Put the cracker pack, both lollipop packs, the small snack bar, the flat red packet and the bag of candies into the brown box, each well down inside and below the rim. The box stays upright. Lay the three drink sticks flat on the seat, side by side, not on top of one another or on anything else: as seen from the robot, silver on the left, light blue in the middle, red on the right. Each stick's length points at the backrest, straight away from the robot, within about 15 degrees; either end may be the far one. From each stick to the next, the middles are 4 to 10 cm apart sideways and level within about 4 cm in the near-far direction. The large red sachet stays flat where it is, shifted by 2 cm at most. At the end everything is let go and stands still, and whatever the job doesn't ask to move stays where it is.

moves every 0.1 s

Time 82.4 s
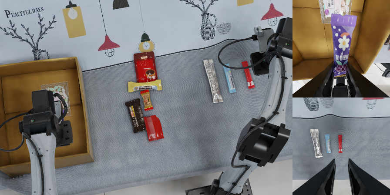C577 R583822351496599516598500521032 L430825293501600498599500517029

L486525509511505502500
L492528512512505502500
L493515513512504502500
L493511516512502502500
L493509517512501502500
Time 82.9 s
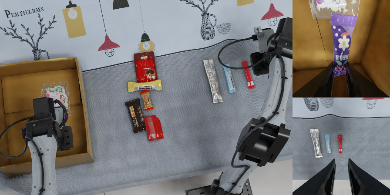C577 R583822351496599516598500521032 L428839293500600500599500513029

L494513513510501502500
L494508511508501502500
L494505512508501502500
L494505512507501501500
L494506510506501501500
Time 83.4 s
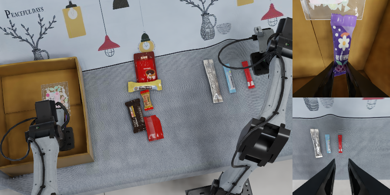C577 R583822351496599516598500521032 L428845294500600502599500513029

L495505509506501501500
L495501509506500501500
L495500509506500501500
L495501509506500501500
L495503507505500501500
